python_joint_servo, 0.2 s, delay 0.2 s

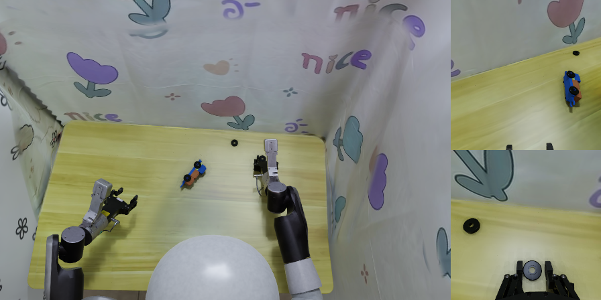R joints 10 9 -14 -88 20 43 -14, 554 -167 15, 76 7 -64, 9 -100 0, 31. L joints 27 26 -22 -123 -10 43 -40, 373 295 116, 71 -33 -62, -42 -91 0, 49. Camera 68 -18 1248, 39 0 -92, 2 -100 1
right.servo_j([0.175, 0.162, -0.247, -1.529, 0.348, 0.757, -0.251])
right.gripper.move(0.031)
left.servo_j([0.471, 0.457, -0.388, -2.149, -0.170, 0.756, -0.696])
left.gripper.move(0.049)

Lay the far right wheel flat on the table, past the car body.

right.servo_j([0.173, 0.157, -0.250, -1.555, 0.347, 0.781, -0.257])
right.gripper.move(0.018)
left.gripper.move(0.050)
